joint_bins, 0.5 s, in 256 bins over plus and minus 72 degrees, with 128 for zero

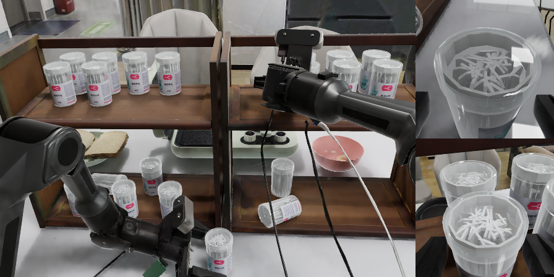R joints 34 98 -87 -71 53 83, 465 -154 311, 90 -27 -34, -29 -96 1, 61. L joints -21 120 -44 75 -61 -19, 282 9 26, 8 -90 -42, -100 -9 0, 83. Camera -249 -31 604, 86 8 -50, 7 -100 -3

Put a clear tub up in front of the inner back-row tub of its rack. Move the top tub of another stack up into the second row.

138 115 136 135 134 118 191 114 119 149 67 133 147 255
